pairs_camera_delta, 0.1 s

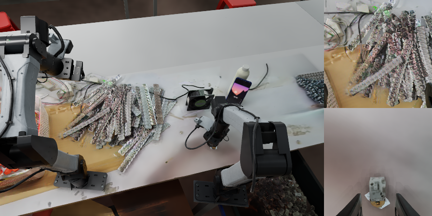R 224 151 890, -3 57 82, 70 -57 43, 35. L -334 -120 704, 2 9 100, 100 9 -2, 98. Camera 842, 3 -57 -82

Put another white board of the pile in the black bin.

R: position x=-1 y=+7 z=+7 rotation rx=-0.1 ry=-0.1 rz=+0.0 grip=-1 | L: position x=+0 y=+0 z=+0 rotation rx=+0.0 ry=+0.1 rz=+0.0
